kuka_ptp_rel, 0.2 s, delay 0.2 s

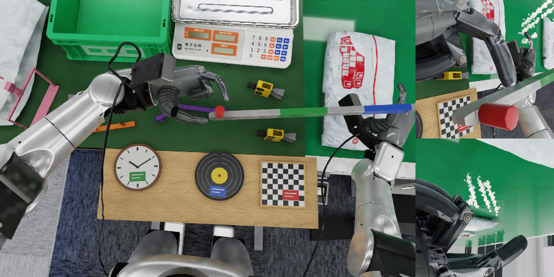R joints -35 -10 -9 -25 69 -35 -5, 523 -446 74, 63 -4 -78, 54 -70 47, 104, tips 84 84 130, 71 184 127, 26 100 80, 22 99 84, 8 124 87. L joints -56 7 -61 -50 32 -40 -25, 390 -18 318, -60 -80 0, -80 60 -1, 47, tips 43 -125 124, 24 -149 150, -11 -109 87, -17 -112 85, -26 -133 88. Camera 209 -22 908, 20 2 -98, 9 -100 0

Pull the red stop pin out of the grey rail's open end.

L: PTP_REL {A1 0.35, A2 -0.27, A3 0.00, A4 -0.65, A5 0.06, A6 0.67, A7 0.58}
L: GRIP(45.3)
